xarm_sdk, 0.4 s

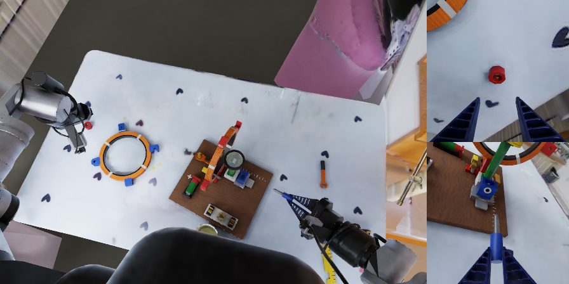R 334 -203 89, 47 76 -44, 84 -24 50, 15. L 440 520 68, 21 15 -97, -58 82 0, 46. Camera 140 -12 915, 36 8 -93, 23 -97 0
right.set_servo_cartesian([334.4, -202.8, 88.6, 131.4, -48.6, 114.7])
right.set_gripper_position(121)
left.set_servo_cartesian([440.3, 519.7, 68.3, -179.9, 15.1, -144.7])
left.set_gripper_position(376)

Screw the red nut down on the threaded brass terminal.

right.set_servo_cartesian([334.3, -202.9, 88.5, 131.4, -48.5, 114.6])
right.set_gripper_position(0)
left.set_servo_cartesian([445.0, 519.7, 38.7, -180.1, 15.3, -140.2])
left.set_gripper_position(382)
